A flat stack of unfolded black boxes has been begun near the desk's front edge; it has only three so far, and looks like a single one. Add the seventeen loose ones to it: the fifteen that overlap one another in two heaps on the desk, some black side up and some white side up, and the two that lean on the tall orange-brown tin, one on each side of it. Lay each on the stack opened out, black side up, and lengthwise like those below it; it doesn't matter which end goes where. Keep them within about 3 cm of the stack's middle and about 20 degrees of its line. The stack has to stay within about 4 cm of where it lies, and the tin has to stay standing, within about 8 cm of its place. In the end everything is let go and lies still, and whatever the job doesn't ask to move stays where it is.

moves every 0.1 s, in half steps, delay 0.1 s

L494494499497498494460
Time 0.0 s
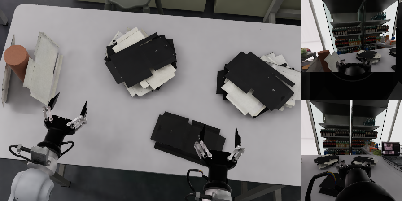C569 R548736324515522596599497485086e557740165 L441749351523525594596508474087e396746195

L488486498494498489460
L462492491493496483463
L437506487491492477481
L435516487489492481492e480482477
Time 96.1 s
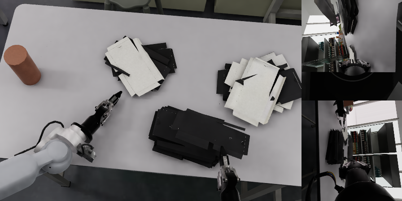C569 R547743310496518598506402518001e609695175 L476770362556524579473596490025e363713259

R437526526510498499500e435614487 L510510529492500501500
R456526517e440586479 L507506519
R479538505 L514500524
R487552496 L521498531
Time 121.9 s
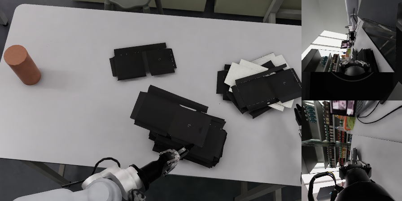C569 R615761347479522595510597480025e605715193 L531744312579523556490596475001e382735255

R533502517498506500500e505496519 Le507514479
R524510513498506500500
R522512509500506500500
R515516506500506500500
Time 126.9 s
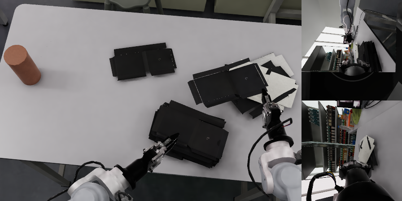C569 R583746356493524597508597476000e600723194 L518740317573518566491598482035e380741234

R446488490500498502500 L459494535502496502500
R440488489 L451492540504494501500
R423486487 L439490552507492503500
R446488492 L459498535
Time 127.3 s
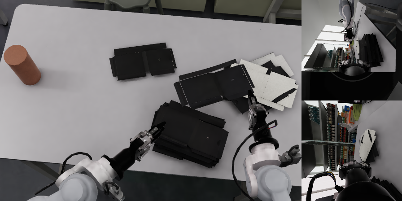C569 R570744353492525597508597476000e597726194 L507738326570517569491598485035e374736234

R446484492501500504500e482520503 L457496537502496502500
R446484492e480522503 L453494537502496502500
R440484491 L450494542505494503500
R454486493 L460496532503494504500
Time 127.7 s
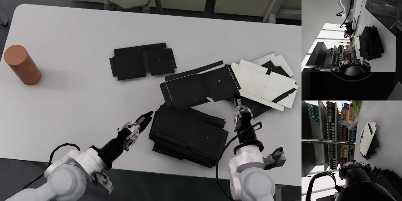C569 R560742351492525597506597476000e594729195 L499737333568516572490599487035e370732235

R467488495 L473500522
R471490496 L478506517502496502500
R475492498 L482510515
R475494498 L484512513
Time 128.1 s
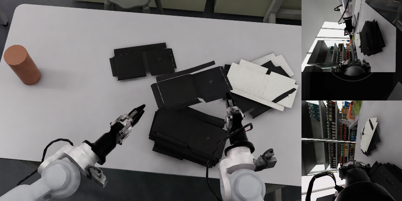C569 R555741350492525597506597476000e593730196 L495737337566516574490599488035e368731234

R479494497 L485510510502498502500
R481492497 L487510510
R482492499 L489510508500496502500
R482494499 L487508510
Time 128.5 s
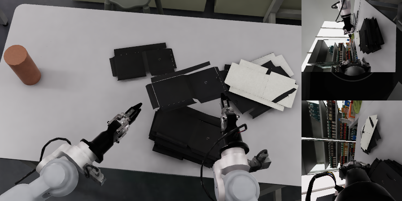C569 R552741350492525597506597476000e592731196 L493738338565515575489599489035e367730234

R486494498 L491508507
R492496499 L493506505
R496496501 L496504503
R498496500
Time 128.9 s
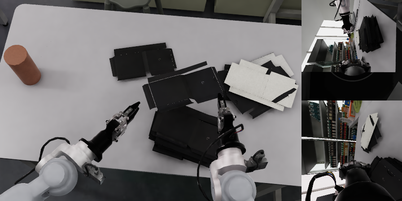C569 R550741350492524597506597476000e592732197 L492739339564516575489599489035e367730234

hold
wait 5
L506502513502500500500
L512504525
L519506530504500499500
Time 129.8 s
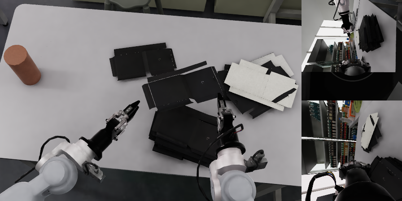C569 R550740350492524597506597476000e592732197 L492739341564515575489599489035e368731235

L522506527
L524506525
L526504524
L526504524
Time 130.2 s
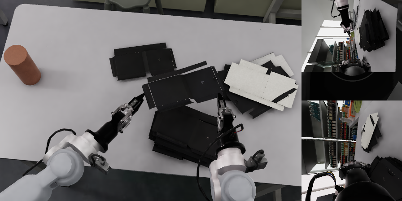C569 R550740350492524597506597476000e592732197 L495740347564514576489599491035e373734239

L524504523
L521504519500502502493
L518504515500502502493
L511502508500500500466
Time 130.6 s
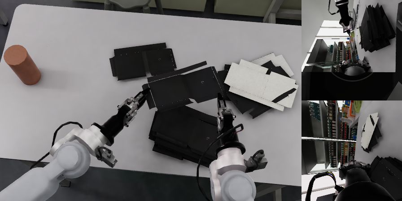C569 R550740350492524597506597476000e592732197 L499741351564514575489599491032e377737243

L508502501500500500470
L506502497500500500481
L504502497
L504504497
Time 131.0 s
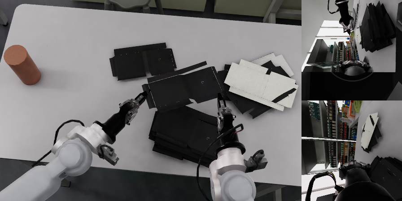C569 R550740350492524597506597476000e592732197 L500740352564514576489599492001e378737244

L504504497
L504504497
L504502497
L502502498
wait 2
R500500500500500502526
R500500500500500502526
R500502498498500500521
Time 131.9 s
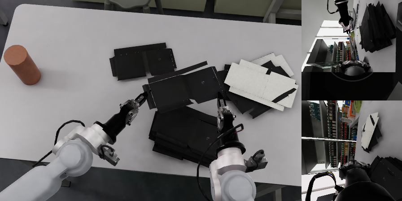C569 R549740350492524597506597477020e592732197 L501741352564514575488599491001e378737244

R502504498498500500506 L498496502
L498496502
L498496502
L498496502
